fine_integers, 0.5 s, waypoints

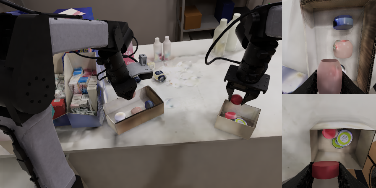R 351 -171 114, 5 6 -100, -35 -93 -7, 34. L 358 166 99, 17 -8 -98, -81 -58 -9, 28. Camera -89 0 549, 70 19 -69, 17 -98 -9
35111,-17132,11381,-30279,5537,-538,3351,35835,16586,9926,-27699,14453,-2912,2806

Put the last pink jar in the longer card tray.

34068,-17440,10591,-30888,5861,76,2172,35583,17737,10479,-27900,13640,-2370,1576
